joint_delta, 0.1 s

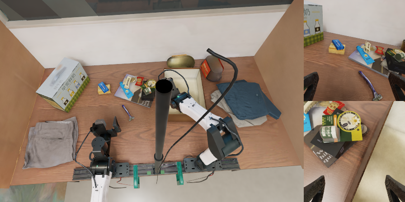R joints 29 91 64 -23 7 4, 380 -68 168, 61 18 -77, 35 -94 6, 76. L joints -3 2 0 -7 -3 -12, 239 250 173, 99 1 -16, 4 -98 19, 94. Camera -104 18 1007, 47 -2 -88, -6 -100 -2

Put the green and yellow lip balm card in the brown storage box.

R513608661410467499491
